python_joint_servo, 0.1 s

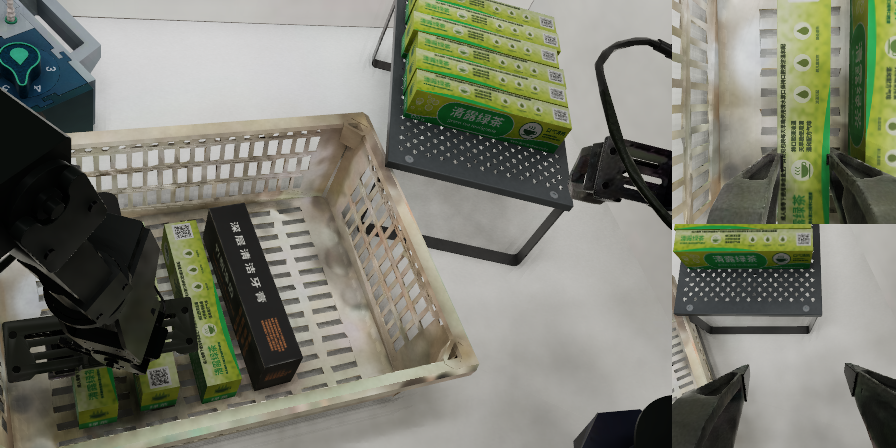R joints 38 -45 53 -34 63 65, 221 -246 267, 59 -16 -79, -26 -97 0, 69. L joints -43 2 69 69 20 -116, 196 201 46, 36 10 -93, 14 -99 -5, 26. Camera -118 201 713, 54 -31 -78, -18 -95 26
right.servo_j([0.670, -0.777, 0.922, -0.602, 1.099, 1.136])
right.gripper.move(0.069)
left.servo_j([-0.753, 0.039, 1.196, 1.196, 0.349, -2.033])
left.gripper.move(0.026)

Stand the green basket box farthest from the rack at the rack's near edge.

left.servo_j([-0.751, 0.038, 1.197, 1.200, 0.348, -2.039])
left.gripper.move(0.000)
